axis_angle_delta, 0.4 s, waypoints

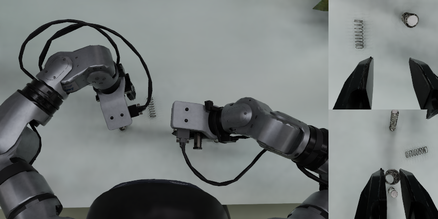R 211 -20 117, 4 66 -75, 100 -6 -1, 16. L 281 103 84, -7 -12 -99, -27 96 -10, 41. Camera 99 7 718, 24 0 -97, 0 -100 0

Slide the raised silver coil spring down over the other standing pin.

right position: 0.0 0.0 0.0; rotation: 0.36 -0.01 0.93 0.1; gripper: 0.0
left position: 0.7 0.2 -0.1; rotation: 0.79 -0.42 -0.44 8.9; gripper: 4.1
